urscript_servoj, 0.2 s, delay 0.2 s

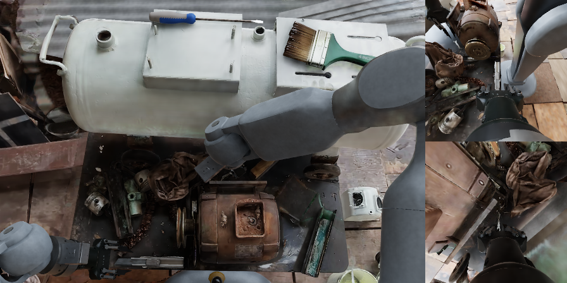R joints -144 -84 73 98 37 -36 -34, 412 -40 62, 14 -6 -99, 78 62 7, 18. L joints 137 -20 -56 -127 -5 10 50, 163 231 64, -1 -51 -86, -100 2 0, 43. Camera 102 17 1013, 38 0 -92, -1 -100 0
servoj([-2.5219, -1.4664, 1.2706, 1.7167, 0.6462, -0.6205, -0.5967]) # right
rq_move(209) # right
servoj([2.3893, -0.3545, -0.9832, -2.2188, -0.0951, 0.1759, 0.8703]) # left
rq_move(146) # left

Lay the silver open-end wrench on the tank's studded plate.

servoj([-2.6084, -1.4800, 1.2351, 1.6424, 0.6156, -0.5968, -0.5592]) # right
rq_move(207) # right
servoj([2.3889, -0.3540, -0.9825, -2.2176, -0.0951, 0.1769, 0.8702]) # left
rq_move(144) # left
